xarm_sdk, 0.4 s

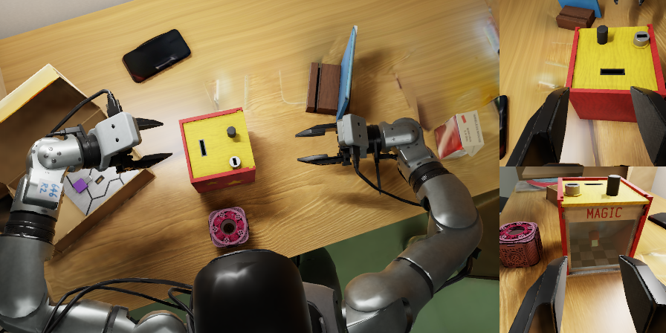R 275 -113 116, 7 99 -14, 100 -7 0, 36. L 307 123 186, 16 -84 -52, -99 -14 -7, 44. Camera 97 10 942, 19 -3 -98, -15 -99 0
right.set_servo_cartesian([275.0, -112.8, 115.7, -179.2, -81.8, 85.2])
right.set_gripper_position(372)
left.set_servo_cartesian([306.7, 123.2, 186.1, -172.6, -58.3, -88.0])
left.set_gripper_position(461)

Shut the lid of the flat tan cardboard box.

right.set_servo_cartesian([271.1, -117.7, 111.7, -174.4, -82.8, 79.9])
right.set_gripper_position(373)
left.set_servo_cartesian([306.6, 123.0, 187.3, -172.5, -58.3, -88.2])
left.set_gripper_position(473)
